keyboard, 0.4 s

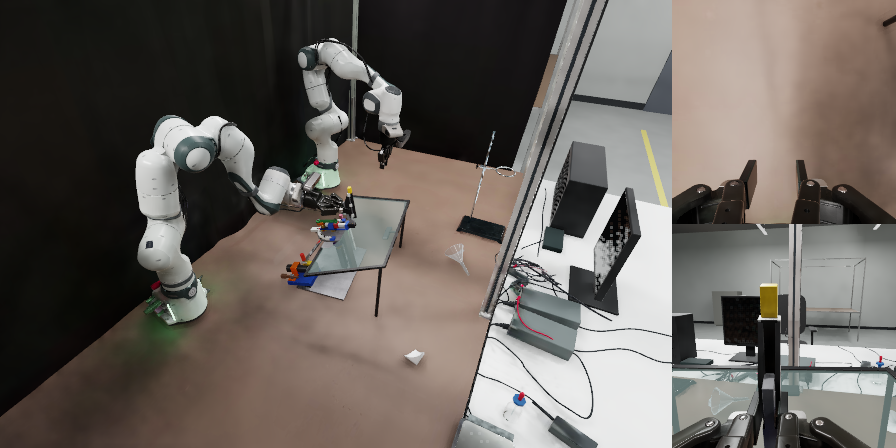R 42 816 1196, 94 10 -33, -33 0 -95, 16. L 224 840 1602, -4 100 3, -45 1 -89, 36. Camera 1122, 0 60 80, 100 0 0

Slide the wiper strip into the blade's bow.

R> w1 l1 x16 L> x1
